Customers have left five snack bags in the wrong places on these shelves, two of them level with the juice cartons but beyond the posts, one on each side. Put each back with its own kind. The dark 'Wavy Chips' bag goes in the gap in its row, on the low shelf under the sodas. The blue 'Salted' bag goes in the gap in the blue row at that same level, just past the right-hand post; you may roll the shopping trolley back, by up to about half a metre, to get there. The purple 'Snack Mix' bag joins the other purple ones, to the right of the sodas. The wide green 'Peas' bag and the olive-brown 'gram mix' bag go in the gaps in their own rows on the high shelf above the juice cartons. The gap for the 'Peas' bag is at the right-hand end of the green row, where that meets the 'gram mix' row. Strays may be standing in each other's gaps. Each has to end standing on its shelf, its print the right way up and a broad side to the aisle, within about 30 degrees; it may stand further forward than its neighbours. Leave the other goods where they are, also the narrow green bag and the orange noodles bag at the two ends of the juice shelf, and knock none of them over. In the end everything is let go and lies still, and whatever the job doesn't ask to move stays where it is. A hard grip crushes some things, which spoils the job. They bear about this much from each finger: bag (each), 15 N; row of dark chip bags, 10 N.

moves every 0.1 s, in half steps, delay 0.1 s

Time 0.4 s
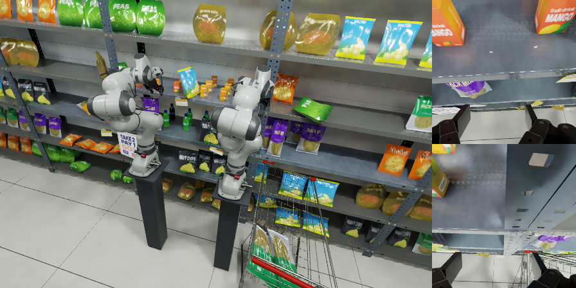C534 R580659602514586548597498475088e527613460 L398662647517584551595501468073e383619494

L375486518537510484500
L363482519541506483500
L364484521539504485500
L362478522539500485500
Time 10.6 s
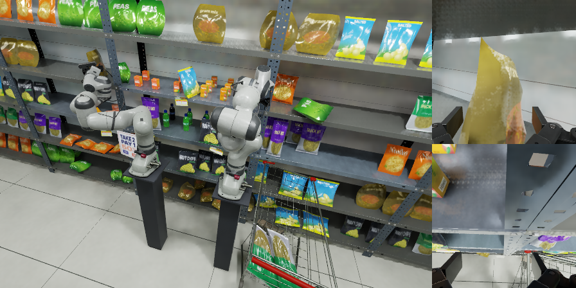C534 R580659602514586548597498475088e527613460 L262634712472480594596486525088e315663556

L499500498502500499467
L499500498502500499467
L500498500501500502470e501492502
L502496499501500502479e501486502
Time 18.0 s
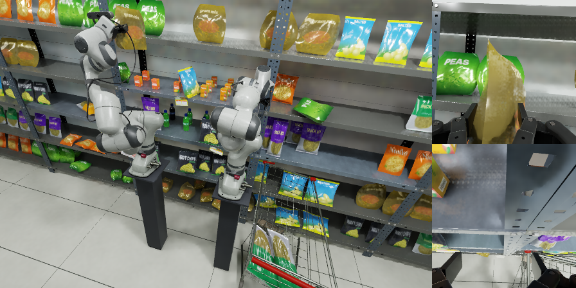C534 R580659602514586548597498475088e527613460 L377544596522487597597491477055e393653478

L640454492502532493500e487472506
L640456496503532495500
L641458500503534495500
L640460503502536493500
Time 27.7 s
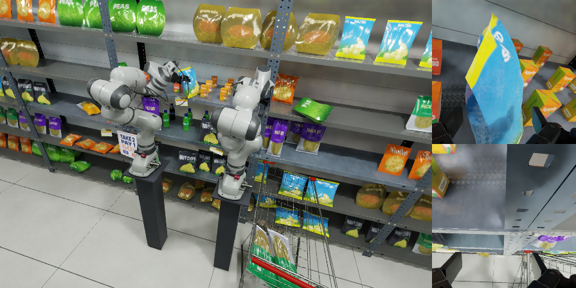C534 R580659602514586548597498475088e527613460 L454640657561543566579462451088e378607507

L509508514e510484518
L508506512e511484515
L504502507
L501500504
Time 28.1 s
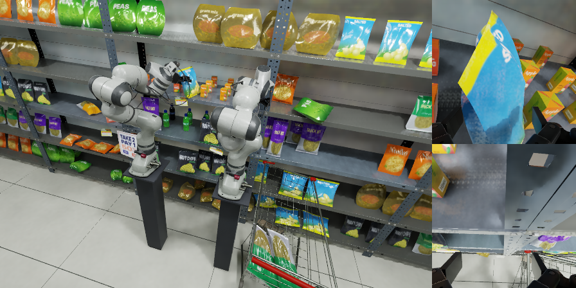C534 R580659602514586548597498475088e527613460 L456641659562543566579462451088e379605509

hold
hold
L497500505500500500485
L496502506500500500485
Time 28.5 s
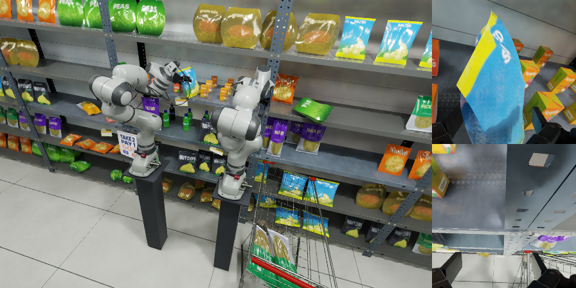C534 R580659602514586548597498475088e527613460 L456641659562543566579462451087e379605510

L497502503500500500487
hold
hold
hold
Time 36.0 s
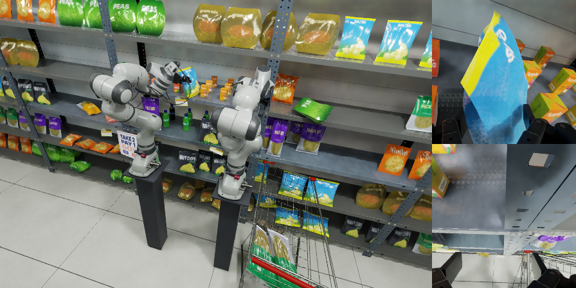C534 R580659602514586548597498475088e527613460 L456641660562543566579462451071e379603512

L503500501500500500493
L501498502500500500495
hold
hold
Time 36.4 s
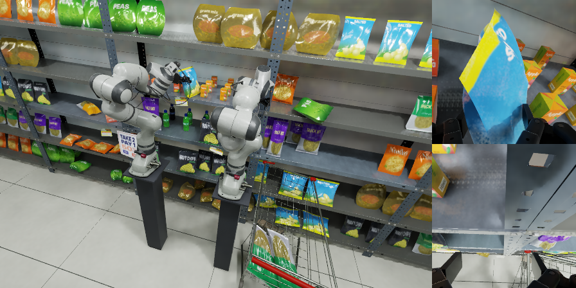C534 R580659602514586548597498475088e527613460 L456642660562543566579462451066e379603512

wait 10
L500500500500500500505
L500500500500500500505
L500500500500500500496
L500502500500500500494
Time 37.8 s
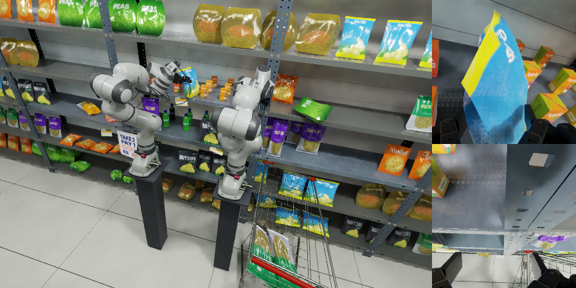C534 R580659602514586548597498475088e527613460 L456641661562543566579462451070e379603512

hold
hold
hold
hold
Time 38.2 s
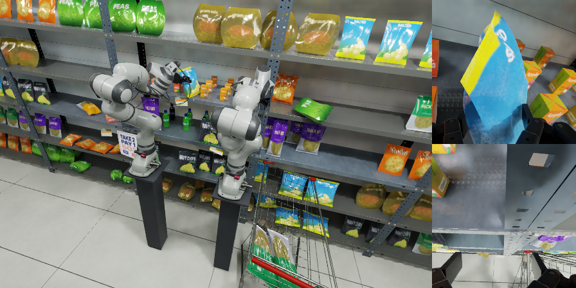C534 R580659602514586548597498475088e527613460 L456641661562543566579462451066e379603512

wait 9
L500490500
L500478500
L500466500
L500454500
L499470498
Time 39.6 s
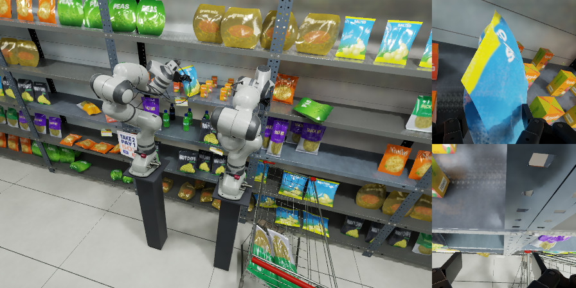C534 R580659602514586548597498475088e527613460 L457638661562544565579462451066e380604511

L497486499
L497494499
L500490500
L500490500
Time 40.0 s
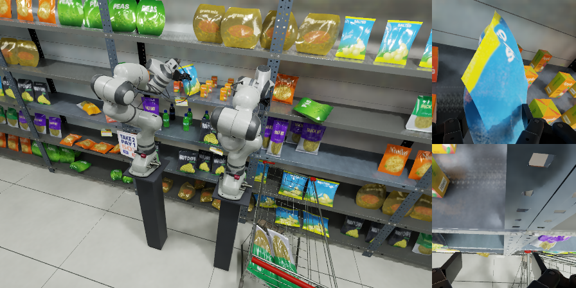C534 R580659602514586548597498475088e527613460 L457637661562544565579462451066e382604510

L500490500
L498494501
L498496501
hold
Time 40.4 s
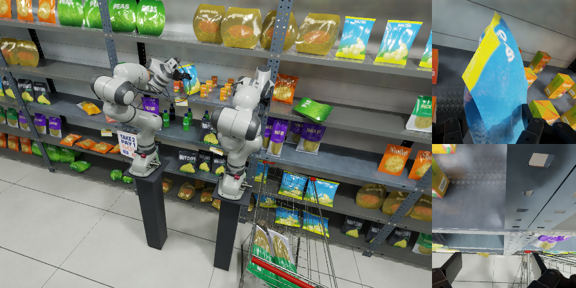C534 R580659602514586548597498475088e527613460 L457636661562543566579462451066e382605509

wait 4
L490500489500506500500
L479500480500514500500
L462498466502526499500
L456498462500534500500
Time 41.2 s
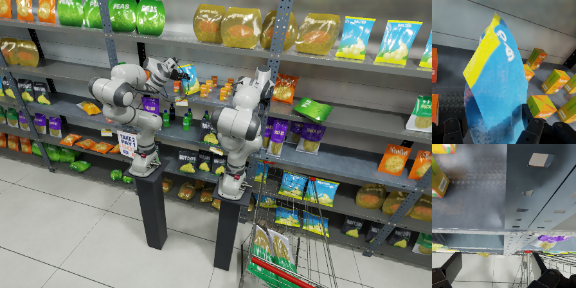C534 R580659602514586548597498475088e527613460 L454635658566544561575463446066e379607508

L464498466499544498500
L470498478500550500500
L480496492500554500500
L485498501500554500500
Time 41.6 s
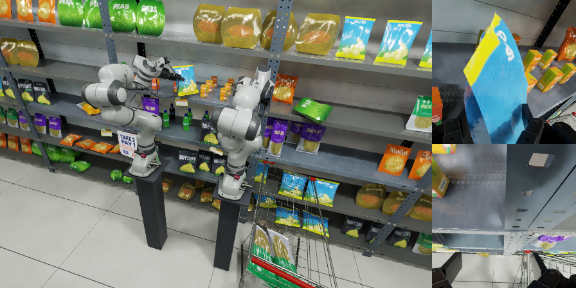C534 R580659602514586548597498475088e527613460 L447635651582543538554463425066e371608509

L494496506499554498500
L497500511499552498500
L504500518500552500500
L504500520500552500500
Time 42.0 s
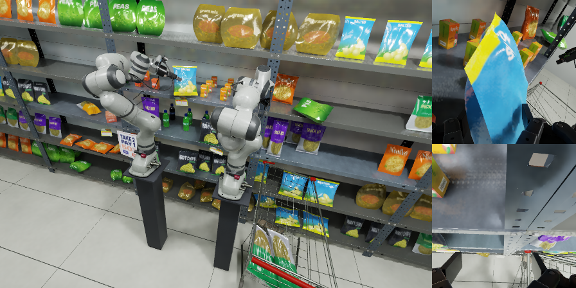C534 R580659602514586548597498475088e527613460 L445635651590543504522463410066e366599530

L508502525500554500500
L511504528500554500500
L519506534500550500500
L520506536500546500500
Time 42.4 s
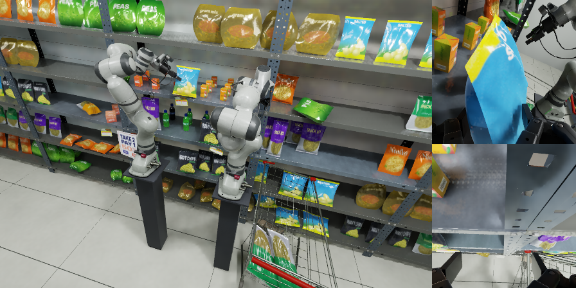C534 R580659602514586548597498475088e527613460 L447636655585544470487462408066e374591557

L516510530499536498500
L513512527499526498500
L508510518501514497500
L504506511501508497500
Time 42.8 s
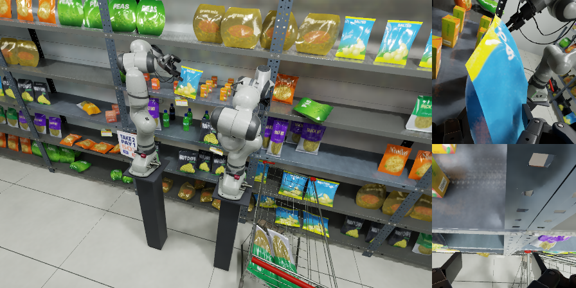C534 R580659602514586548597498475088e527613460 L451639660575544451466462414066e394589577

L504504507
L504508507499504498500
L507510508
L507510508502504499500
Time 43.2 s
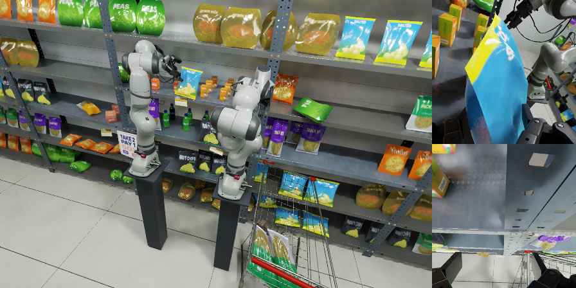C534 R580659602514586548597498475088e527613460 L451640661574543448463461416066e399590581

L504506507
L503502503
L503502503
L503502503
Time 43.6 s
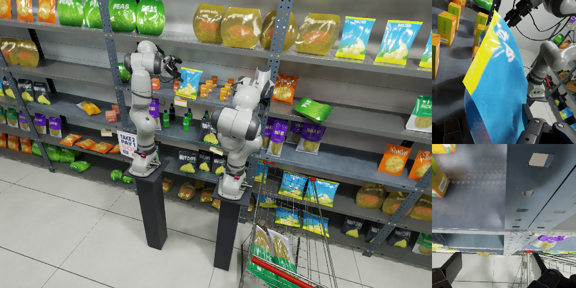C534 R580659602514586548597498475088e527613460 L451641661573543447462462416066e401591583

L505502503
L505502503
L503502503
hold
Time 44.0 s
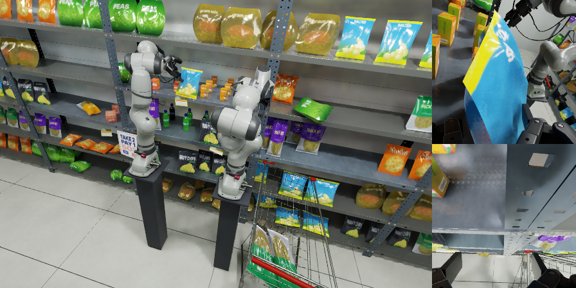C534 R580659602514586548597498475088e527613460 L451641661573543447462462416066e401591583

hold
hold
hold
L500500500500500500515
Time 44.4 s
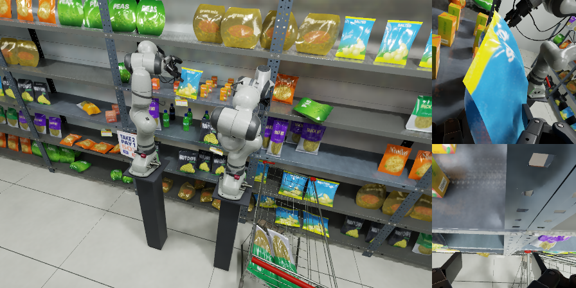C534 R580659602514586548597498475088e527613460 L452641662573543447462462416066e401591583

L500500500500500500515
L500500500500500500512
hold
hold
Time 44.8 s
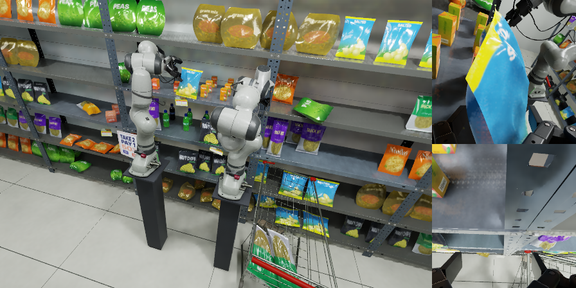C534 R580659602514586548597498475088e527613460 L452642662573543447462462416081e401591583

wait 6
L486492509500496500500
L472484518500492500500
L449472525500482500500
L440466522500476500500
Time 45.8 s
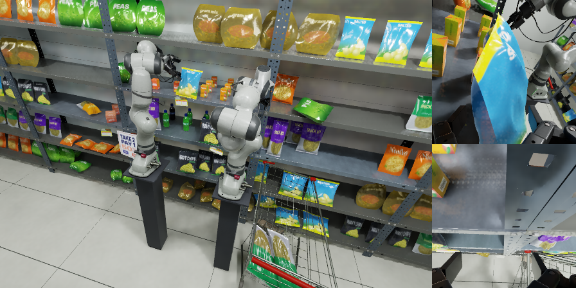C534 R580659602514586548597498475088e527613460 L448639664576543451466462414080e399591582

L441474505502476499500
L445490486502482499500
L446510459504490499500
L438520438506494500500
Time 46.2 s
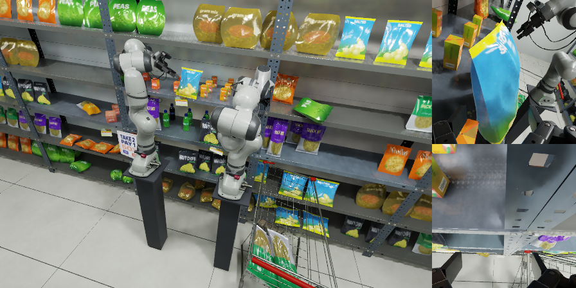C534 R580659602514586548597498475088e527613460 L435635664582543463478463410080e387589572

L420532410510496499500
L410542399511496496500
L413556394511500494500
L416560399511502496500
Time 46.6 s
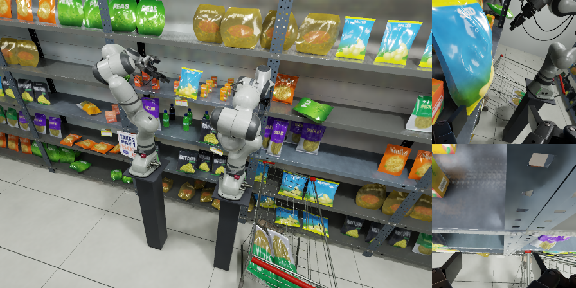C534 R580659602514586548597498475088e527613460 L419641646585543468480469407080e368592551

L422568403513502496500
L422574403515504495500
L428588403515506493500
L433596412515506493500
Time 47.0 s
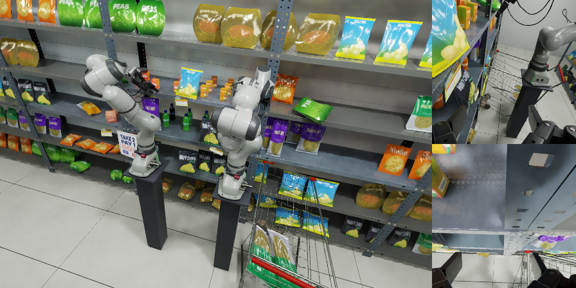C534 R580659602514586548597498475088e527613460 L402655626586542470477479405080e361600532

L447608423515508493494
L454618429516508493494
L473632444516510493500e468528485
L485638454516510491500e461524502
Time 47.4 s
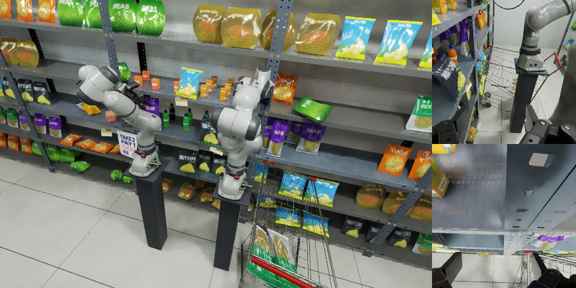C534 R580659602514586548597498475088e527613460 L392677610586540470471491405074e357605524

L509642476514510491500
L522642491512508492500
L543638509509506495500
L555632520507504496500
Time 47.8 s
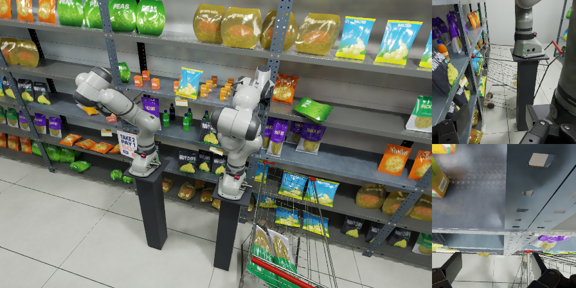C534 R580659602514586548597498475088e527613460 L395705605587537468465503406074e348610530

L574618539503500497500e412556585
L585608548499496498500e408576587
L600586562495490497500
L603574565494488500500
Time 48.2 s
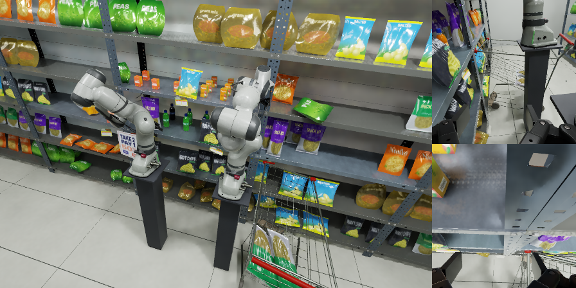C534 R580659602514586548597498475088e527613460 L412728613589535470466505406074e333620548

L608552574490484501500
L616538578486480502500
L617518580484474501500
L615506580482472502500e486572585
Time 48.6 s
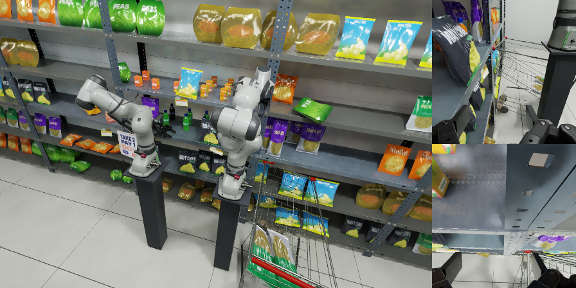C534 R580659602514586548597498475088e527613460 L435737627592533478478496402074e323634568

L602490574482472502500e494562571
L591484567482474504500
L570480553485478505500
L558482542489482504500
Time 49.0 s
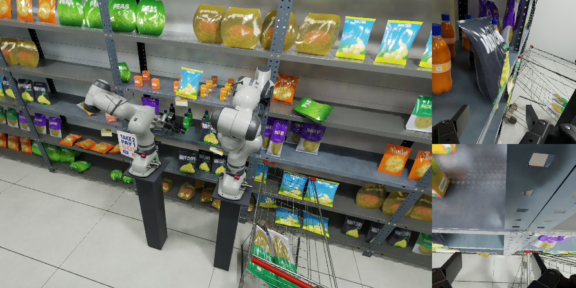C534 R580659602514586548597498475088e527613460 L456736641594532491497481402074e322646583

L540486531492486501500
L526490523494490500500
L519492519496492501500
L519490519496492501500
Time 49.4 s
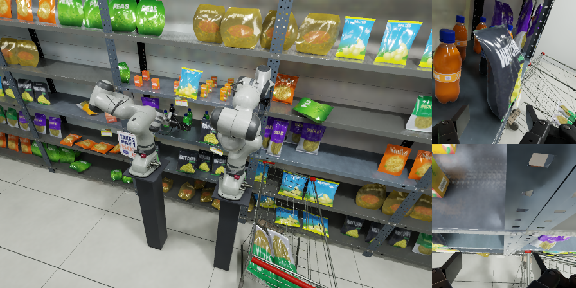C534 R580659602514586548597498475088e527613460 L464733646595533497506475403074e324649591

L512496511
L502500506
L495500504
L497500503
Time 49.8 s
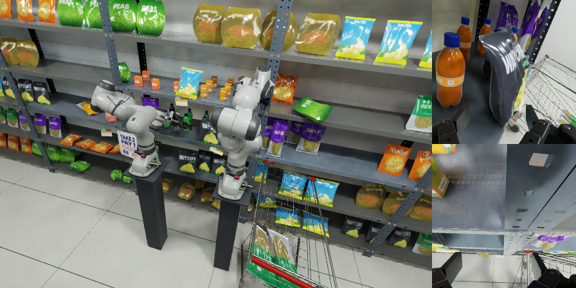C534 R580659602514586548597498475088e527613460 L467732648594533499509473404074e325650593

hold
hold
hold
hold
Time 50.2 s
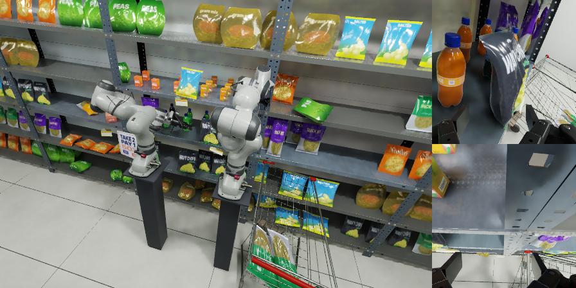C534 R580659602514586548597498475088e527613460 L466732648595533500509473404074e326650593

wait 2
L513500502501506502500
L531498505501510502500
L556500509499518504500
L567500512499520504500
L570504509499520504500
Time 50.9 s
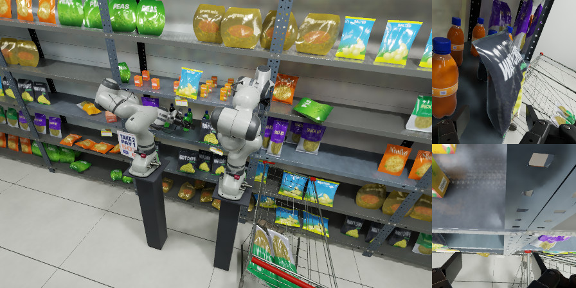C534 R580659602514586548597498475088e527613460 L474731649594534491501474403074e330649601

L565508506499516504500
L538508500499508503500
L529512499499504503500
L525514494500504500500
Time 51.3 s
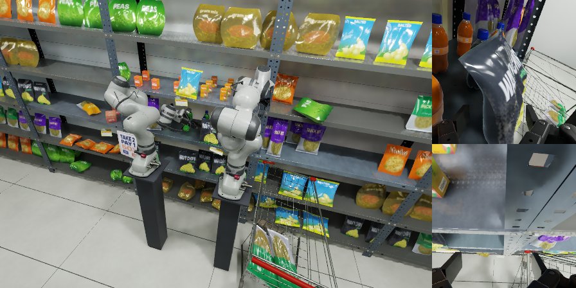C534 R580659602514586548597498475088e527613460 L486732650592536482492474404074e340648613

L535516491
L527512500
L516508499500502500500
L511506496
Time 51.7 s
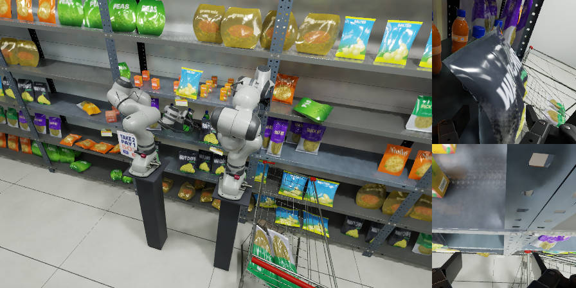C534 R580659602514586548597498475088e527613460 L491734649591536480490474404074e344651618

L515508495
L516508497
L513508500
L510506499500502500500
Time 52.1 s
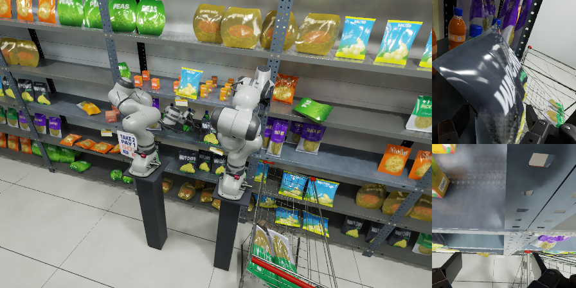C534 R580659602514586548597498475088e527613460 L494735648591536479489474404074e346652619

L514508498
L514508498
L508506499
hold
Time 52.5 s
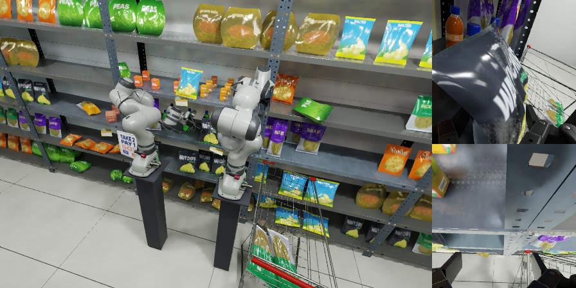C534 R580659602514586548597498475088e527613460 L496736647591536478487474404074e347652621

L498500501500500500485
L498500501500500500485
L500500500500500500488
hold
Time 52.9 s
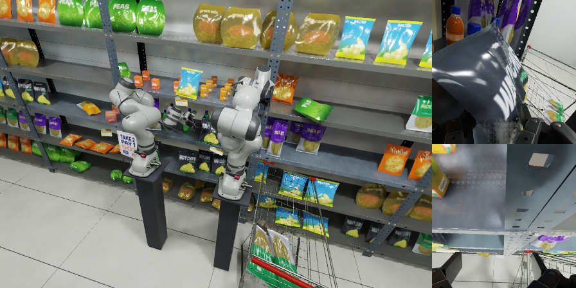C534 R580659602514586548597498475088e527613460 L496736647591536478488474404061e347653621

hold
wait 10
L499484496
L497468490
L496472493
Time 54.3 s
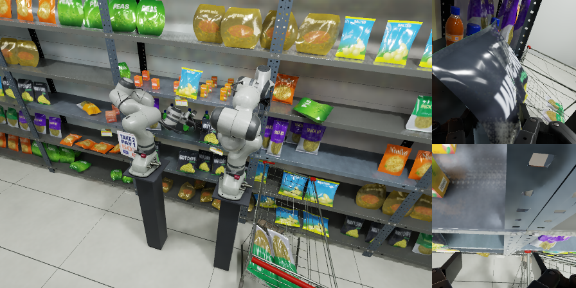C534 R580659602514586548597498475088e527613460 L496735647591536478487474404060e347652621

L492488496
hold
hold
hold
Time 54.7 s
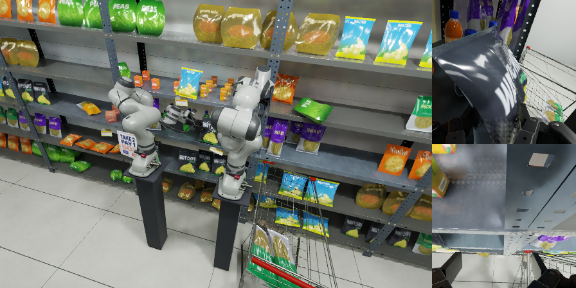C534 R580659602514586548597498475088e527613460 L495733646591536479488474404060e346650620

hold
hold
hold
hold
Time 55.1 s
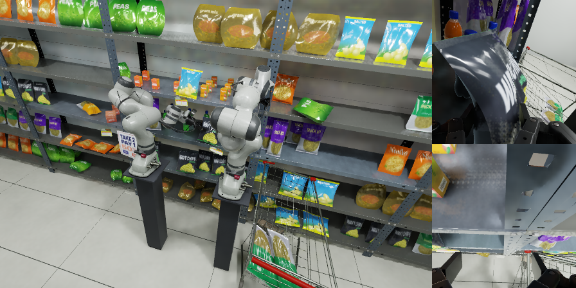C534 R580659602514586548597498475088e527613460 L495733646591536478488474404060e346650620

hold
L498502501500496500500
L496504501500492500500
L494508502500486500500
L492510501500482500500
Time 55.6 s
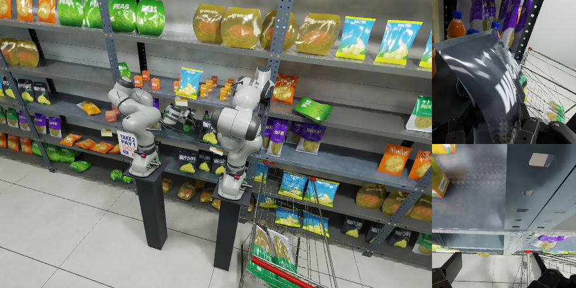C534 R580659602514586548597498475088e527613460 L495733646591536482491473404060e345651619

L492512501500484500500
L496510499500490500500
L499508503500494500500
L499508504500494500500
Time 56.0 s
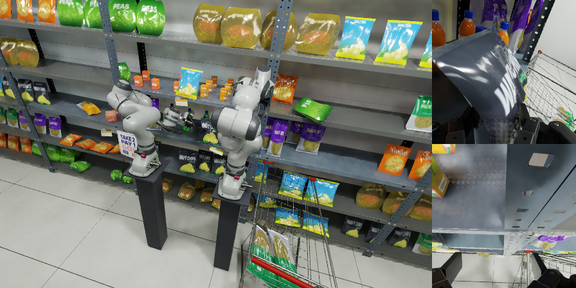C534 R580659602514586548597498475088e527613460 L494735647593536490500473404060e342657618

L498510501500494500500
L496510499500494500500
L496506501500496500513
L498502501500498500513
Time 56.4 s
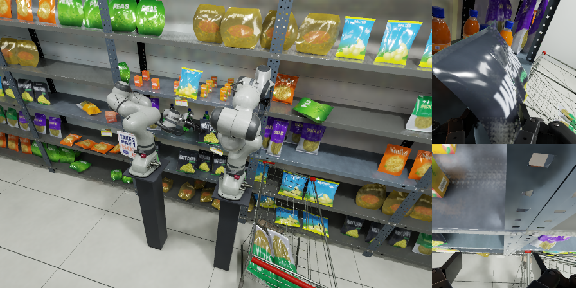C534 R580659602514586548597498475088e527613460 L493736647593536493503473404061e342659618

L500502500500498500510
hold
hold
hold
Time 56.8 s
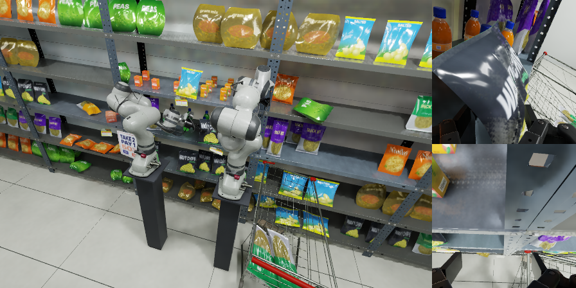C534 R580659602514586548597498475088e527613460 L493736647593536494504473404072e341659617

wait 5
L496498501501508504500
L490496503500514506500
L490496503500512506500
L491494505499510504500
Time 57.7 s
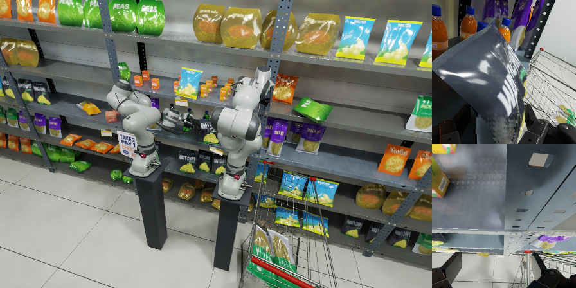C534 R580659602514586548597498475088e527613460 L492736647592538489500474403072e342655617

L491498499499512504500
L490498501499510504500
L496498506
L505500496
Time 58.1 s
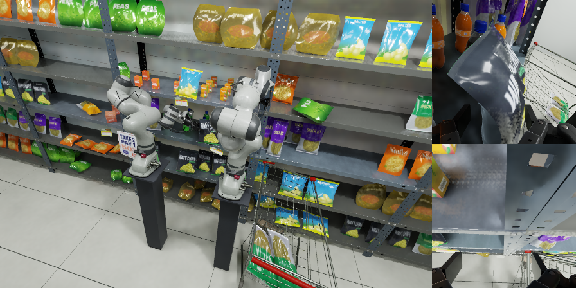C534 R580659602514586548597498475088e527613460 L490735648590540484494474404072e344648617

hold
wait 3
L506502498
L510504497
L511504496
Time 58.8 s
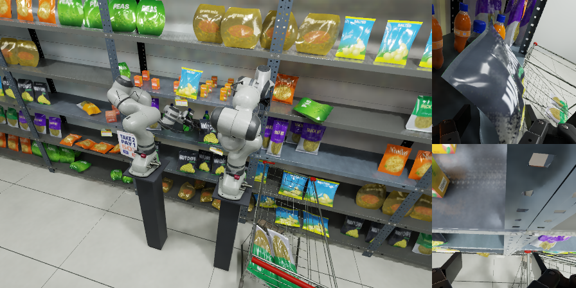C534 R580659602514586548597498475088e527613460 L491735647590540483494474404072e345648618

L512506498501500502500
L512506498
L510506497
L506504498498500501487
